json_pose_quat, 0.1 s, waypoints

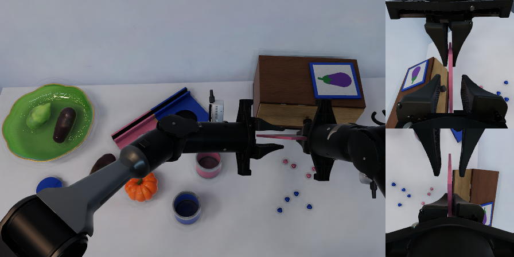R 324 -207 243, 51 17 -84, 86 -4 52, 5. L 328 -152 242, 16 -93 -33, -85 4 -53, 27. Camera 3 2 855, 49 1 -87, -1 -100 -2
{"right": {"position": [0.324, -0.207, 0.243], "rotation": [0.127, 0.674, 0.682, 0.253], "gripper": 0.005}, "left": {"position": [0.328, -0.152, 0.242], "rotation": [0.228, 0.443, -0.684, 0.533], "gripper": 0.027}}

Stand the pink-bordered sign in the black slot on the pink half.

{"right": {"position": [0.324, -0.207, 0.245], "rotation": [0.127, 0.674, 0.683, 0.253], "gripper": 0.000}, "left": {"position": [0.325, -0.122, 0.251], "rotation": [0.226, 0.440, -0.688, 0.531], "gripper": 0.028}}
